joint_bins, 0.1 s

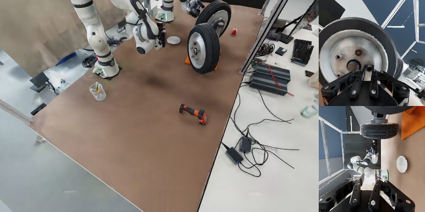R joints 46 -2 -16 -158 116 101 -69, 285 -97 262, -3 100 0, 0 0 -100, 40. L joints 51 21 -72 -155 -164 112 157, 509 240 232, 82 -57 1, -46 -65 61, 21. Camera 853 -1130 863, -29 48 -83, 87 50 -2

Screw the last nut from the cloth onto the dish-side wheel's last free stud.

128 128 128 128 128 128 128 117 128 128 127 128 128 128 127 123
